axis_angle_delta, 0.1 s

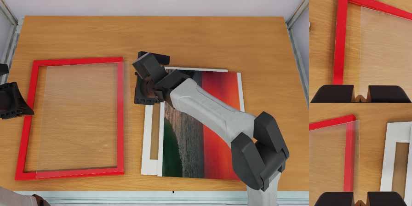R 354 48 82, 39 38 -84, 8 -92 -38, 0. L 317 395 71, 43 -29 -86, 8 -93 36, 0. Camera 18 5 843, 40 -1 -92, 0 -100 2

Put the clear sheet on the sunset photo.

right position: -0.7 0.3 -2.4; rotation: -0.56 0.78 0.27 1.9
left position: -0.2 0.0 -1.2; rotation: -0.95 0.23 0.22 1.4
